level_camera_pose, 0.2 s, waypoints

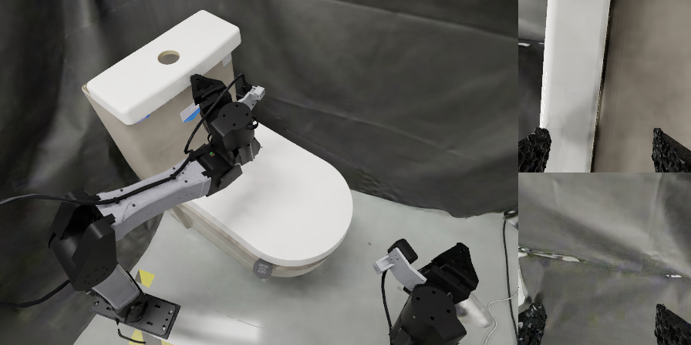R 367 578 156, 65 15 74, 9 -99 12, 70. L -119 499 494, -56 -1 83, 8 99 7, 66. Camera 1156, 2 86 50, 100 -2 0
R592645289565515574509401512070 L470625374444499583508599507066

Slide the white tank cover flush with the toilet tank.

L471627374444500583499600499066
